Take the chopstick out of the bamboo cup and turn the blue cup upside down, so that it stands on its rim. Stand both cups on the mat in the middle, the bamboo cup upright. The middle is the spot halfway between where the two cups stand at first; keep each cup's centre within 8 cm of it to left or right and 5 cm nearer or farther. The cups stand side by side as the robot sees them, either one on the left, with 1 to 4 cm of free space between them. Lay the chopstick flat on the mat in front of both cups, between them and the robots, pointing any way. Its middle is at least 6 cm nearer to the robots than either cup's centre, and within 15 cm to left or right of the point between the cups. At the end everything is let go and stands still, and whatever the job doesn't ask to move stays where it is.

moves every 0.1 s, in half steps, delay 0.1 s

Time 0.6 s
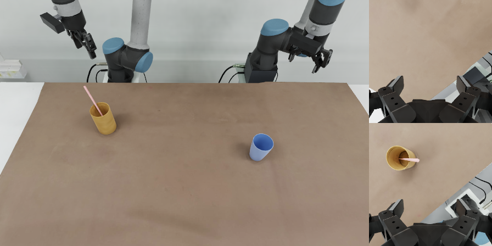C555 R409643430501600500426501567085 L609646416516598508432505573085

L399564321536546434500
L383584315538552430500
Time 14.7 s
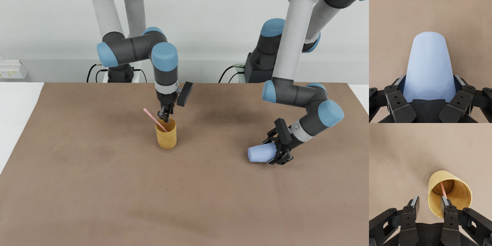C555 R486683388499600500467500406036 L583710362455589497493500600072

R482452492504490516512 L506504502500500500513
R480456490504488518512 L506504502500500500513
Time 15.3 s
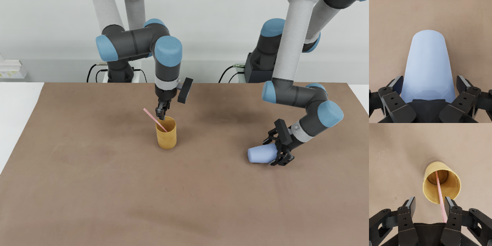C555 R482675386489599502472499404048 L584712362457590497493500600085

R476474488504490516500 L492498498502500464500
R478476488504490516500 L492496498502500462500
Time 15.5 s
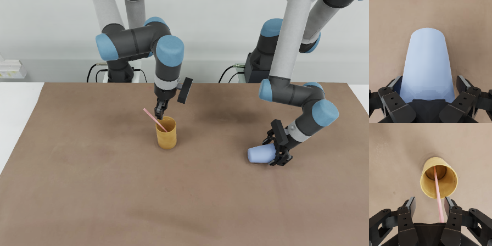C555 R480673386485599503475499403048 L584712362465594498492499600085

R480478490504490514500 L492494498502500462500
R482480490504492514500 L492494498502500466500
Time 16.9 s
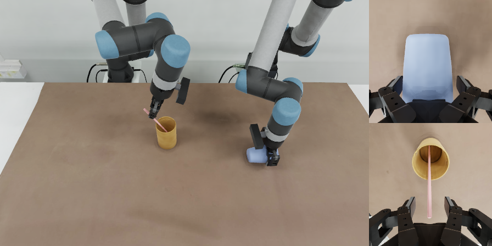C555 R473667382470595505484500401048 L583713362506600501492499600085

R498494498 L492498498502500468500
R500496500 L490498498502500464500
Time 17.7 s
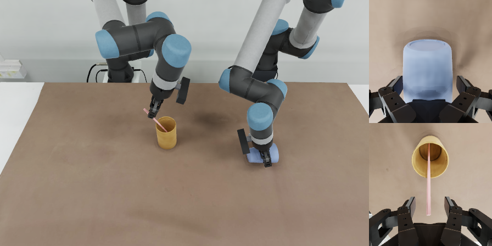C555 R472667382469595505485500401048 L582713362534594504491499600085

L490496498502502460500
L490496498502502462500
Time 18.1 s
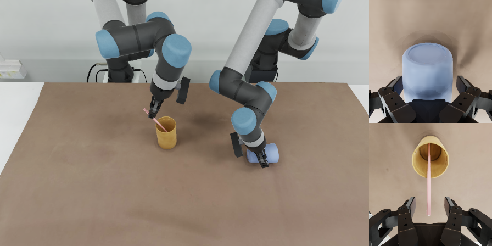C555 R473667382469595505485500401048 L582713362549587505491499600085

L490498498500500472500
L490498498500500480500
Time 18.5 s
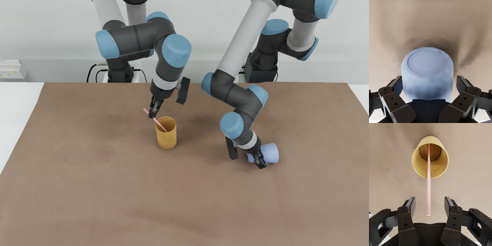C555 R473667382469595505485500401048 L581713362559581505491500600085

L494496498
L494496498
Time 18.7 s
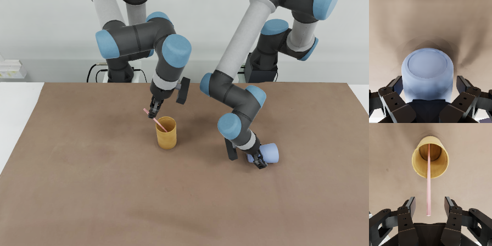C555 R473667382469595505485500401048 L581713362560580506491500600085

L494496498
L496498500
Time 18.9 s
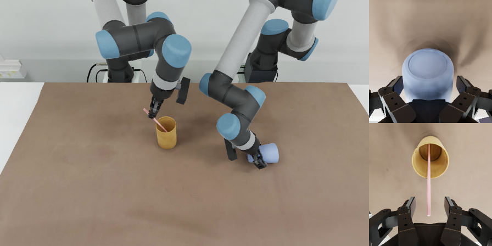C555 R473667382469595505485500401048 L581713362561579506491500600085

hold
hold
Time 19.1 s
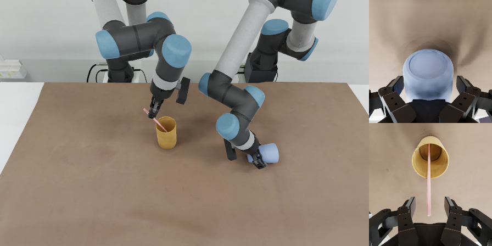C555 R473667382469595505485500401048 L580713362561579505491500600085

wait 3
R496508500 L494500498
R494518502 L488498496
R492526502 L488498496
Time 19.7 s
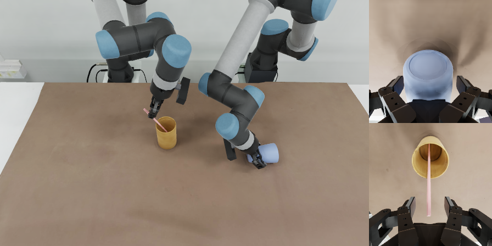C555 R473667382469595505485500401048 L580713361561579505492500600085

R490532504 L490498496
R490534504498500500480 L494498498500502500460
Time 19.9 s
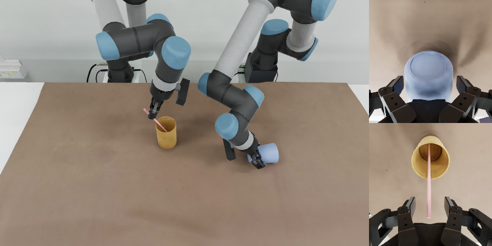C555 R472669382469595505485501401048 L579713361561579505492500600085

R488536504498500500480 L496500498500502500460
R488536504498500500480 L498500498500500500460
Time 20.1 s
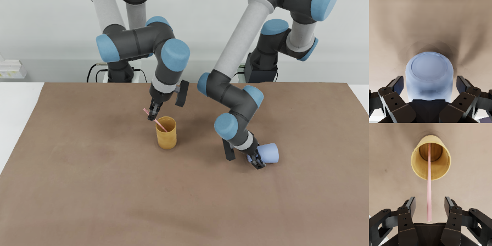C555 R472671382469595505485500401048 L579712361561579505492500600085

R488536504
R488534504500500500488 L500500500500500500460
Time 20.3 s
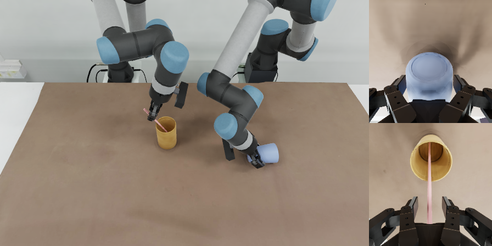C555 R471673383469595505484500401034 L579712361561579505492500600070

R490530502 L502500500500500500460
R492522502 L502500500500500500460
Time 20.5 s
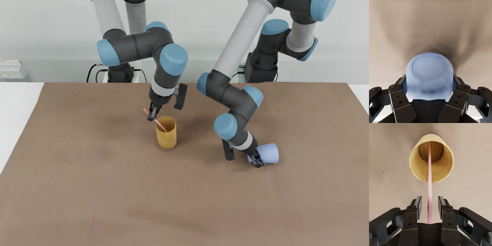C555 R470675383469595505484500401028 L579712361561579505492500600065

R494514500 L502500500500500500460
R496506500500500500472
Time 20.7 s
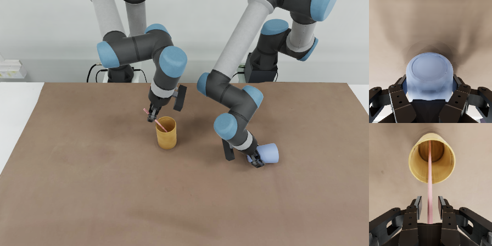C555 R470677383469595505484500401028 L579712361561579505492500600065

R496502500500500500472
R498500500500500500472
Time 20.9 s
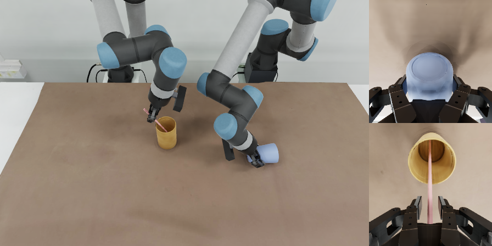C555 R470678383469595505484500401028 L579712361561579505492500600065

hold
R498498500500500500480
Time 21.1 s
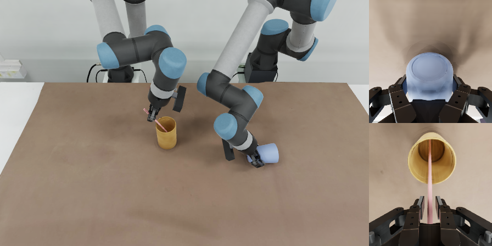C555 R470678383469595505484500401014 L579712361561579505492500600065

R500498500500500500493
R500498500500500500493
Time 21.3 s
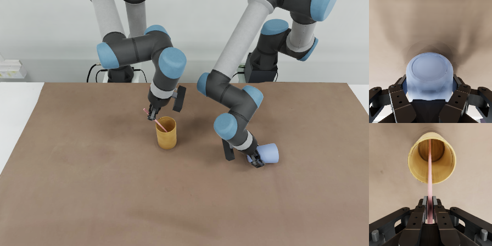C555 R470678383469595505484500401007 L579712361561579505492500600065

R500498500500500500493
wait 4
R488476502 L492486504
R476454504 L484472506
R462440504496500486493 L476460510
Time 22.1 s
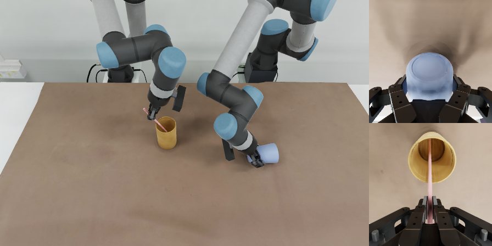C555 R469677383469595505484500401007 L578712361561579505492500600065

R454434506494500474493 L470452510
R442434506492500460493 L466444510
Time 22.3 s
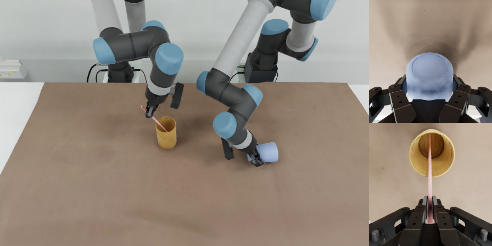C555 R467673383470595505484500401007 L578710361561579505492500600065

R434436508492500450493 L464440510
R428438508490500442493 L462438510
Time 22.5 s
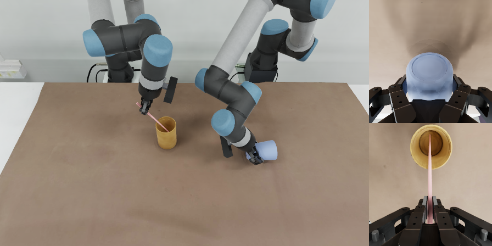C555 R464669384478597504484500401007 L576708362561579505492500600065

R424438510490500438493 L460436510
R428444508490500444493 L462440510
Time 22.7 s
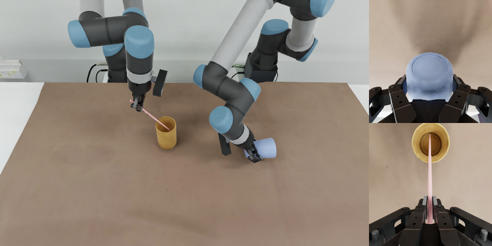C555 R459665384489599502484500401007 L574704363561579505492500600065

R434448508490500448493 L466442508
R452464506492500464493 L474456506
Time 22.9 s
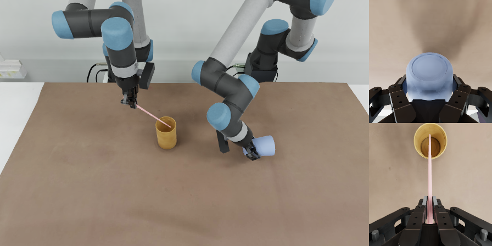C555 R455661385502600500484501401007 L572701363561579505492500600065

R470476504496500476493 L482468504
R484488502498500486493 L488480502
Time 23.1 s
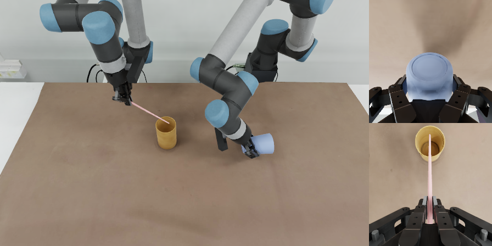C555 R451659385510599498484500401007 L570698364561579505492500600065

R492496502500500494493 L492486500
L494490500
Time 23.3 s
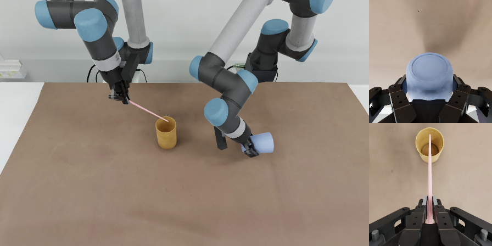C555 R450657385514599498484500401007 L570697364561579505492500600065

L496496500
hold
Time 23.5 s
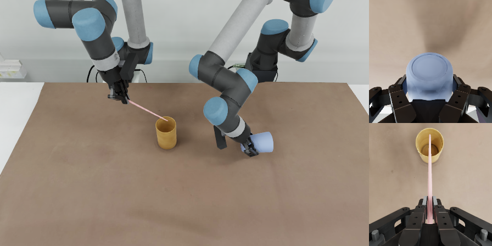C555 R450657385514599498484500401007 L569696364561579505492500600065

hold
hold
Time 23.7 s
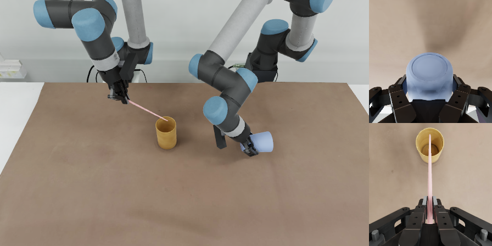C555 R450657385515599498484500401007 L569696364561579505492500600065

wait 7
R504510502498496494493 L490502504500500508490
R506520508498494488493 L478502506500500514490
R510528512498492482493 L466502510498500522490
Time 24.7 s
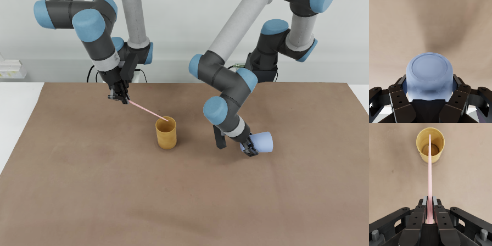C555 R450658386515599498485501401007 L568696364560580505492500600065

R510532514498490478493 L458500512498500526490
R510536516498490476493 L454500512498500534490
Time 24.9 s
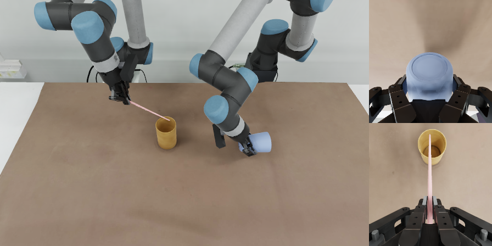C555 R451660386518598498486501401007 L567697365557582505492500600065

R510536516498488476493 L450500514496500540490
R510536518498488474493 L448498514496500544490
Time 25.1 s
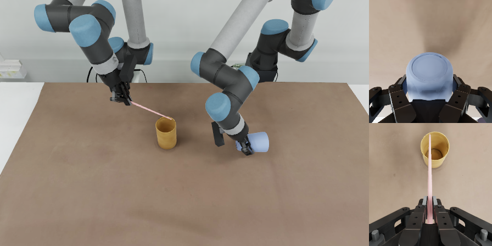C555 R451662387523597499489501401007 L564697365552585505492500600065

R510536518498488474493 L448498514496500548490
R512538518498488472493 L448496514496500548490
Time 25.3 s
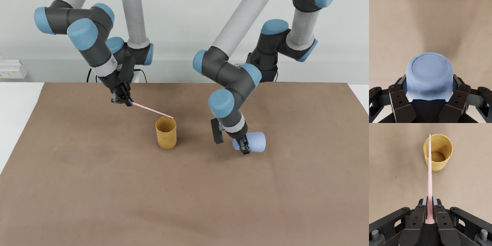C555 R452664388528596499491502400007 L561698366544590504492500600065

R512538518498488472493 L448496512496500548490
R512538518498488472493 L448496512496500550490
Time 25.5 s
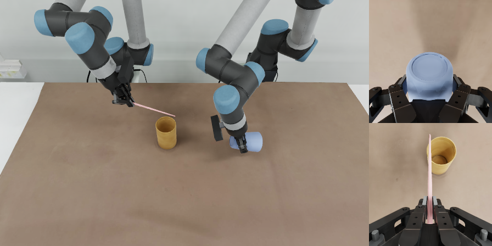C555 R453667390533594500494502400007 L558698367535594503492499600065

R510536518498488472493 L450496512496500550490
R510536516498488472493 L450496512496500550490
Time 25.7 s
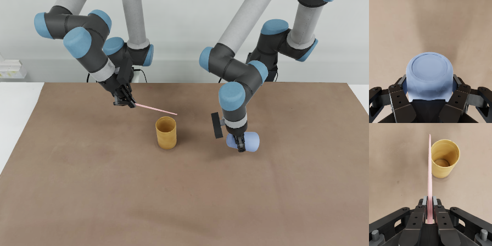C555 R454669391539592501497502400007 L555698368525597503492499600065

R510536516496488474493 L450496512496500550490
R510536516496488474493 L450496512496500550490
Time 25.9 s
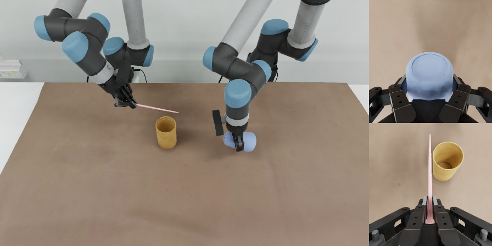C555 R454672392544590502499502400007 L552698369515599502492499600065

R510536518496488474493 L450494512496500548490
R510536518498490476493 L450494512494500548490
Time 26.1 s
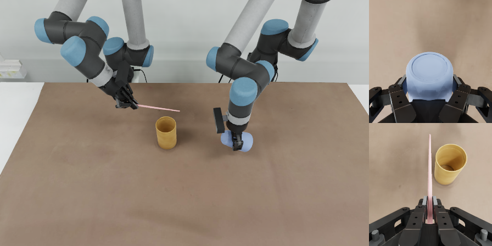C555 R455674393549587502502502400007 L548699370505600501492499600065

R510536518498490478493 L450494512494500548490
R510538518498494484493 L450494514494500550490
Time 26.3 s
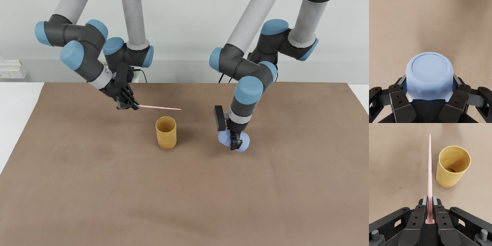C555 R456676394553585503505501400007 L545699370495600500492499600065

R510538518498496488493 L450494514496500550490
R510538518498498492493 L450494514496500550490
